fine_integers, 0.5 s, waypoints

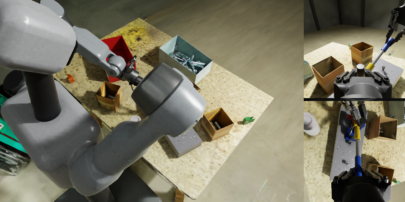R 451 -172 212, 32 0 -95, 94 -8 32, 19. L 496 -23 174, 44 -77 -45, -87 -50 0, 22. Camera -48 -480 1045, 43 44 -79, 71 -70 0
45102,-17166,21231,21327,19638,3585,1925,49553,-2344,17435,19976,-11535,12207,2200

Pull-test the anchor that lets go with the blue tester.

46694,-16582,23272,20783,19638,2402,3204,50747,-2666,17826,20019,-11526,12190,0
